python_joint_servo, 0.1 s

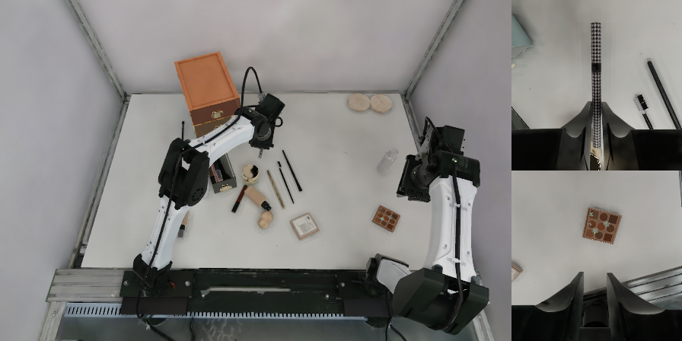R joints -19 63 64 -67 0 0, 202 -374 196, 40 -14 -91, -33 -94 0, 23. L joints -37 133 114 -42 -14 -22, 447 6 72, 52 -9 -85, -18 -98 -1, 9. Camera -171 12 940, 51 2 -86, 1 -100 -1
right.servo_j([-0.330, 1.094, 1.126, -1.165, -0.001, 0.003])
right.gripper.move(0.023)
left.servo_j([-0.650, 2.324, 1.982, -0.734, -0.253, -0.389])
left.gripper.move(0.009)

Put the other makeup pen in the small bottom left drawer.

left.servo_j([-0.636, 1.947, 1.656, -0.763, -0.308, -0.627])
left.gripper.move(0.000)
